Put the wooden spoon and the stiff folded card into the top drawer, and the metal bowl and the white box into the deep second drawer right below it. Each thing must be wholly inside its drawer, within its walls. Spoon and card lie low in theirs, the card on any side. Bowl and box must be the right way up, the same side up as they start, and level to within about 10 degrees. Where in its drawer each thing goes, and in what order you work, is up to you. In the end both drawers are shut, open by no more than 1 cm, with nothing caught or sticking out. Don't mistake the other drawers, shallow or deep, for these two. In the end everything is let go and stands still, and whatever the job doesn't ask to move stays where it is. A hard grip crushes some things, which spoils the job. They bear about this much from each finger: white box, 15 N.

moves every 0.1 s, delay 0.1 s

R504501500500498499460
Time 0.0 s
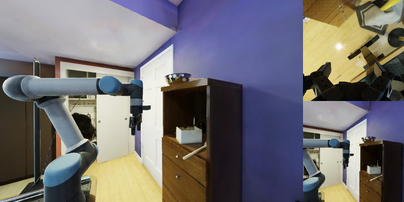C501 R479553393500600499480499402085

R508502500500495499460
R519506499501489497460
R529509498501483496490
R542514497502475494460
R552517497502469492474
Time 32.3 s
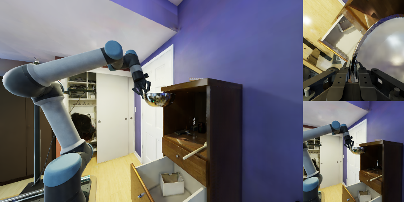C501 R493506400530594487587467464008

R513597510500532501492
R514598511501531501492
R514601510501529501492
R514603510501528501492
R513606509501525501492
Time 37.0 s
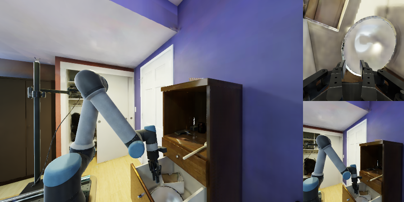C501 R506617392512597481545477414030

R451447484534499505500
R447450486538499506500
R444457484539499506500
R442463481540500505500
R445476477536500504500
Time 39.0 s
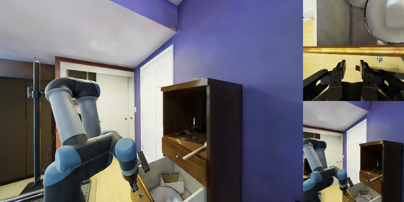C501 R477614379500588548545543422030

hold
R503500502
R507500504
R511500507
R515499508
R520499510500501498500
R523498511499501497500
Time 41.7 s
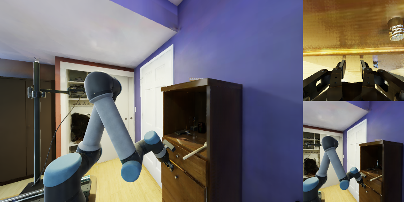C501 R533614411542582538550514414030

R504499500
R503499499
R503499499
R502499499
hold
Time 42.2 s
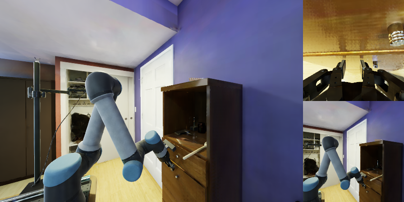C501 R534614411542582538550514414030

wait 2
R495496496
R490492492
R486479484499500500500
R483466478498500499500
R491449474495500498500
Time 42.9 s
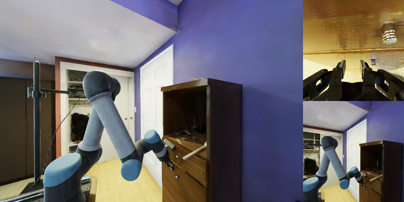C501 R532611408543582538549514414030

R500436472492500497500
R507432474491500496500
R513431476490500496500
R512443481492500496500
R510454485493500497500
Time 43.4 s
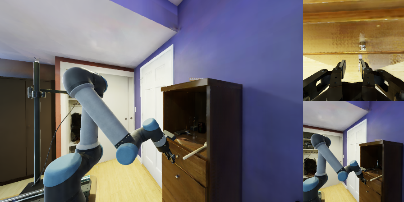C501 R533593400545584531550505413030

R507470490495500498500
R504481494497500498500
R502489496
R500494498
R500496499
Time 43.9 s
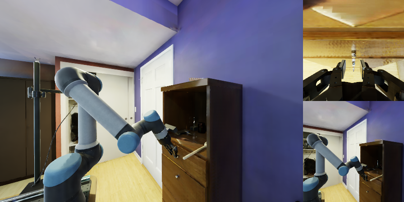C501 R535586398547584527550501413030

R500497500
R500498500
hold
hold
hold
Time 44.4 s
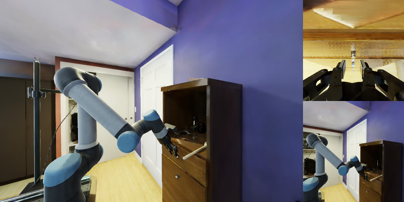C501 R535585398547584527550500413030

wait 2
R502505501
R505509502
R509516505
R512522507
R513522507
R512521507
R509516505
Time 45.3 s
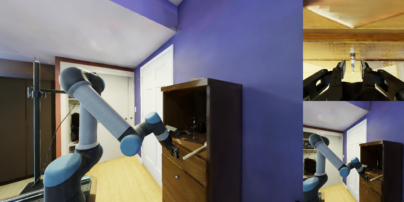C501 R538589399547584527550500413030

R506511504
R502507502500500501470
R500504501500500501470
R498503500500500501470
R497503499
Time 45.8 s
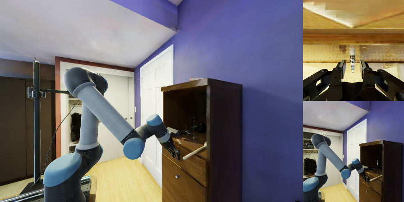C501 R539592400547584527550500413017

R495503498500500500483
R492501496500500500489
R483501491500500500489
R475501486500500500489
R466501481
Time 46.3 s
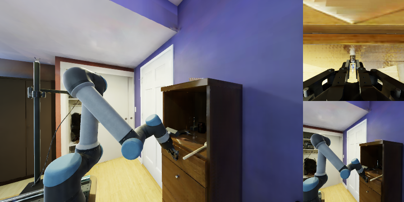C501 R537592398547584527550500413012

R459501477
R462501479
R466501482
R477501487
R485501492
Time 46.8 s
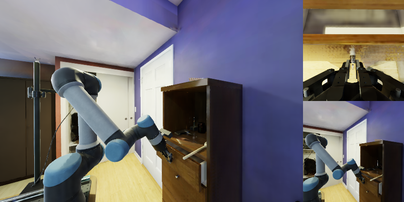C501 R526592392547584527550500413012

R492501496500500501519
R495501498500500501519
R497494499500500501519
R498486499500500500519
R498466499501500500512
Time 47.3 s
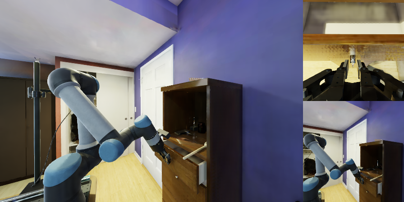C501 R524591391547584527550500413030

R499447499
R501436501
R502431502
R513442509
R524454515
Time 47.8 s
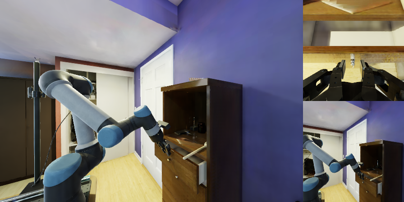C501 R524575391547584527550501413030

R536472521
R544487526
R540508524
R534524520
R524530514
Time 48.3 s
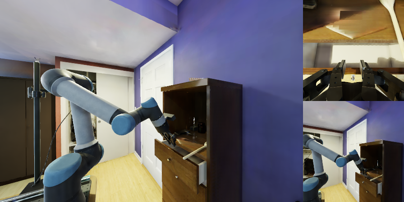C501 R534570397547584528550501413030

R516531510
R505524504
R497517500499500501500
R489511495
R484507492499500503500
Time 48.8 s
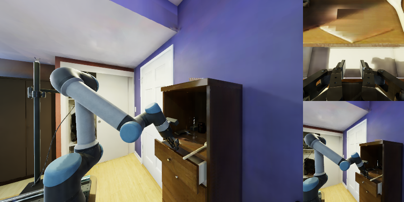C501 R537576398547584527550501413030

R476505487499499506500
R470504482499499509500
R459505475499499514500
R450505469499498517500
R442506465499498520500
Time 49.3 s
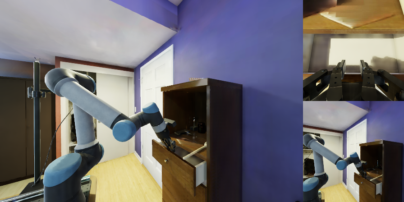C501 R528577393540588527550504414030

R437506462500498522500
R435506461500498522500
R434506460500498523500
R439505463500498521500
R444504466500498520500
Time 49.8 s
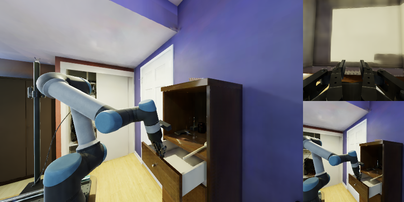C501 R509579381519594527550515415030

R456502473500499515500
R467501480500499512500
R479501487499499508500
R488500492499500505500
R494500496
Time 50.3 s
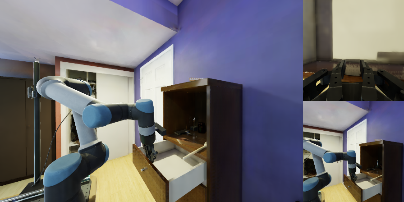C501 R498579375505596527549521415030

R498500498
hold
hold
hold
R503493499
R505487500
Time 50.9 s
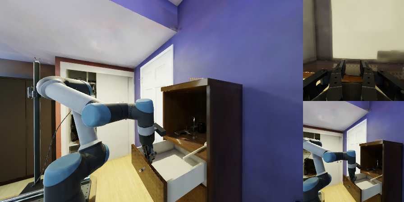C501 R497579374504596526548521415030

R514471499500499499500
R522458499
R539454498499498496510
R553455498498498494510
R572465497497497490510
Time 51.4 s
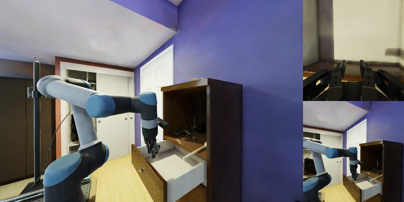C501 R504569373506596526549520415030

R587474496496496488510
R597483495495496486500
R602488495495496485500
R594492495495496486500
R585494496496496487500
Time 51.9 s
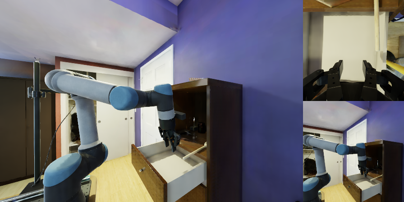C501 R531562371518596521554509416040

R566496497497497490500
R550497498497498492500
R533499499498498495500
R520500500499499497500
R511500500
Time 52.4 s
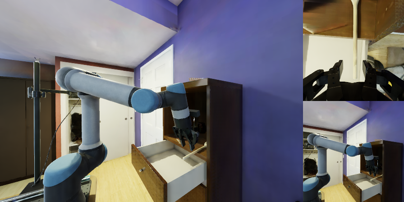C501 R547561370526595519557501418040

R505501501
R503501501
R502501501
hold
hold
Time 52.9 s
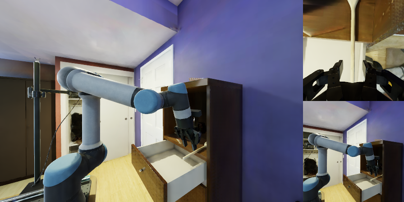C501 R549561370526595519557501418040

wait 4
R501506501
R503513503
R506526505
R509538508
R509539507
R508536507
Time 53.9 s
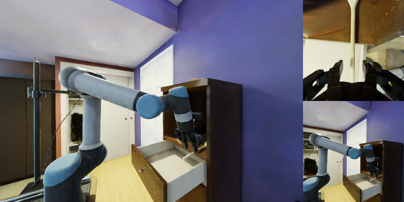C501 R551567372527594519557500418040

R505526504500501500460
R502517503500501501460
R500511501500501501460
R499507500
R494502495500500501473
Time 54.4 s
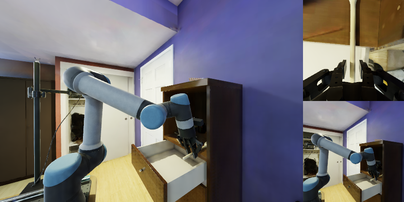C501 R552572373527594519557501418011

R489497489500500500489
R471493476500500500489
R454489464500500500489
R433489452500499500490
R417490443
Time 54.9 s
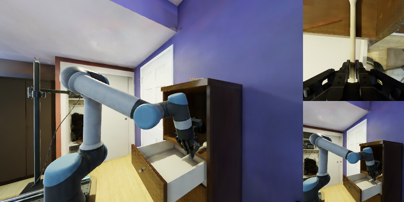C501 R543571365526594519557501418011

R406492438500498500490
R400494436
R407495442500498500490
R415496448
R433497460
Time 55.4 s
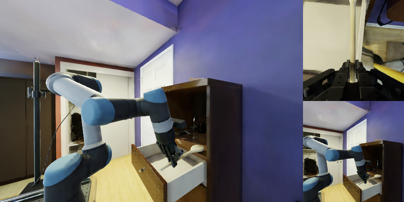C501 R518569348526595520559501419011

R449498471
R467499482
R480500490
R489500495
R494500498
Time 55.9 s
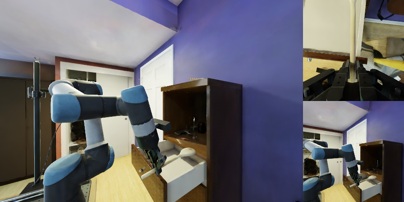C501 R506568341526595520559501419011

R496500499
R498499500
R498499501
hold
hold
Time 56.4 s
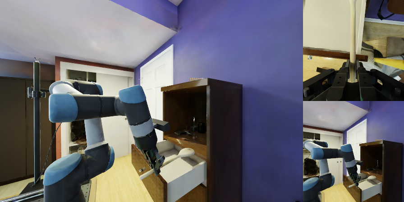C501 R505568341526595520559501419011

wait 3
R502501502500496500490
R503501505500493500490
R507502513500483500490
R511502520500474500490
R517503530500464500490
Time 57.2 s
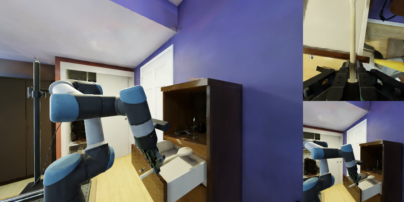C501 R506569343524595522566501424011

R521504537500457500490
R527507546500454500490
R531509551500452500490
R532511552500455500490
R532513551500459500490
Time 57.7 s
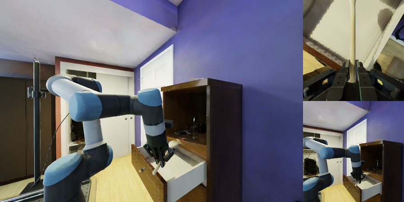C501 R513571355512594531592501461011

R527521542500467500490
R522529534500475500490
R516546526500485500490
R512560521499493500490
R510564517499499500490
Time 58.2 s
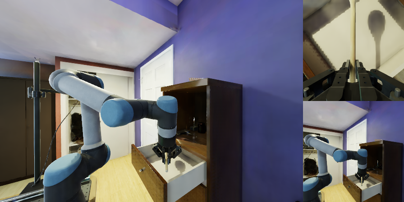C501 R519579367503594533599501488011

R508564516499502500490
R506553512
R504544509
R503530505
R501519503
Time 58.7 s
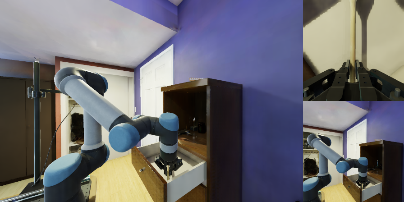C501 R522596371504595532599500486011

R501511501
R500506501
R500504500
R500503500
R500502500
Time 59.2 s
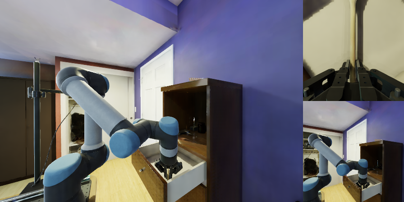C501 R522598371504595532599501486011

hold
hold
hold
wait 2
R500500500500500500521
R501500500500500500521
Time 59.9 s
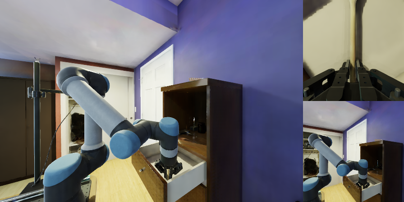C501 R522598371504595532599501486011

R501492500500500500521
R501485500500500500521
R501463500500501500513
R501442500
R502418502501502499500
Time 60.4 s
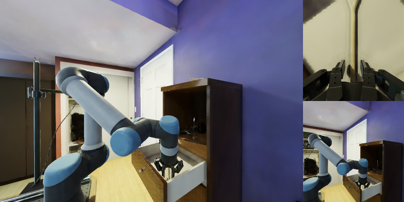C501 R522594371503595532599501486032

R503400504501504498500
R506390509503508496500
R509385514504512495500
R512387520506516493500
R515390525507520491500
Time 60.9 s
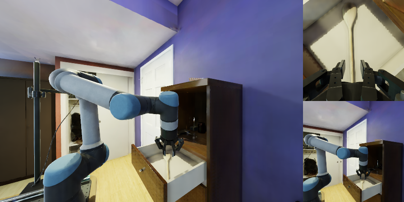C501 R524561374510593535597499477032

R517393528509523490500
R519395530509525490500
R519397531510526489500
R519398532510527489500
R518399532508528487500
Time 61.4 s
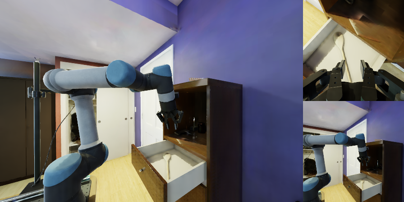C501 R530534381526589538589493454032

R517399532506528486500
R515401531502529483500
R514403530499529481500
R511406528494529478500
R509409526491530476500
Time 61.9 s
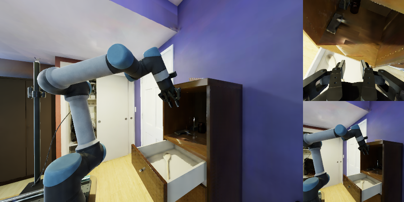C501 R535506390549582528569482430032

R507411525488530475500
R505412524487531474500
R504414524486531474500
R504415524486531473500
R506422523486528475500
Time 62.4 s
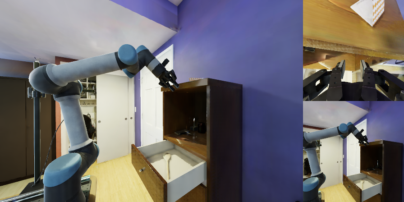C501 R538478398574566494534455417032

R508428522487526477500
R520445522489521481500
R530460522492517485500
R544479521494512489500
R553494520497508493500
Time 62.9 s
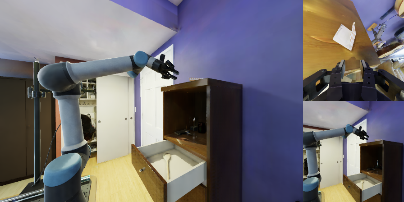C501 R545464405582550471506442419032

R549502517498504496500
R542505513499502498500
R529504508
R518502505
R510500502
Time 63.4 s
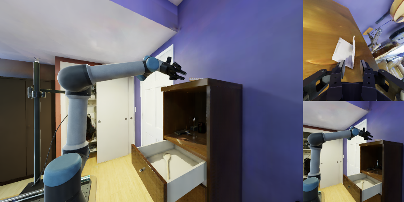C501 R556465408582548468503441419032

R505499500
R503498500
R501498499
hold
hold
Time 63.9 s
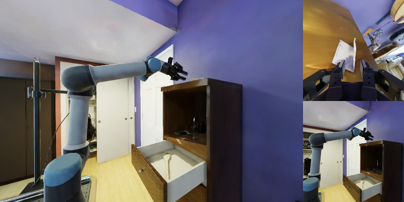C501 R557465409582548468503441419032

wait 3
R505504498500501500500
R511507495500503500500
R521513491500503500500
R530519488500503500500
R531519487
R530518488
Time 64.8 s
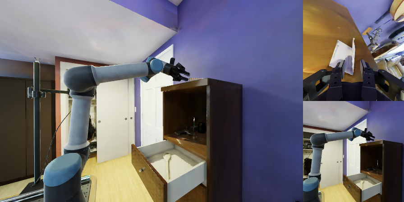C501 R562467406581547466501441419032

R522514492500501500469
R514510495500501500469
R508507498500500500469
R504505500
R501499500500500501482
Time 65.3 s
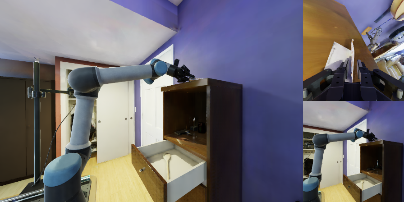C501 R567470404581547465499441419003

R499495499
R493490494
R487486489
R479485481
R471484476
